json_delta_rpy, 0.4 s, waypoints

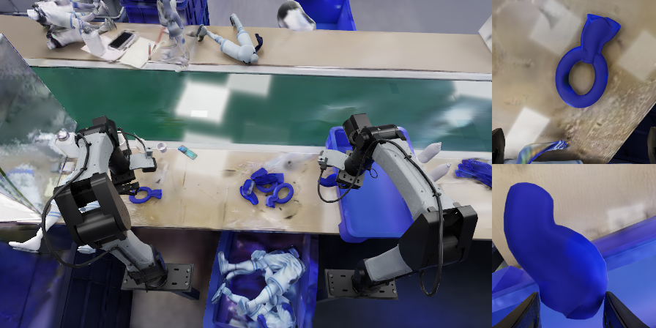R 281 -251 164, 5 2 -100, 94 -35 4, 44. L 280 430 114, 0 1 -100, -91 -40 -1, 97. Camera -107 48 922, 50 1 -87, 3 -100 1

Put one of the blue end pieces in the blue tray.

{"right": {"position": {"x": -23.3, "y": -107.1, "z": -22.9}, "rotation": {"roll": 4.5, "pitch": 0.0, "yaw": -1.2}, "grip": 0.00}, "left": {"position": {"x": 0.2, "y": 0.1, "z": 0.1}}}
